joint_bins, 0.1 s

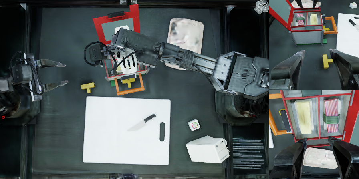R joints -19 30 -28 -3 89 -27, 167 -6 143, 4 -5 -100, 99 17 3, 41. L joints 42 -54 72 111 -29 -98, 95 223 176, 19 -88 -43, -98 -20 0, 47. Camera -4 -6 856, 7 -2 -100, 0 -100 2

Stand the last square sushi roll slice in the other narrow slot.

135 113 149 129 126 137 189 128 128 128 128 128 128 199
